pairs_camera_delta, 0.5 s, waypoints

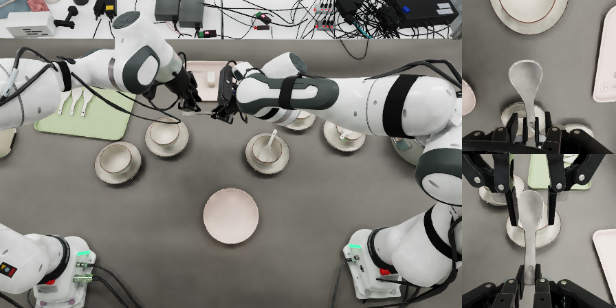R -54 -138 949, -64 26 72, 5 -92 39, 16. L -111 -164 909, 34 39 85, 6 -92 39, 36. Camera 1039, 3 -39 -92

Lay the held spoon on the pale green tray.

R: position x=+2 y=-2 z=+1 rotation rx=+0.2 ry=+0.3 rz=+0.1 grip=-16 | L: position x=+13 y=+19 z=+34 rotation rx=-7.1 ry=-0.7 rz=-0.9 grip=-1
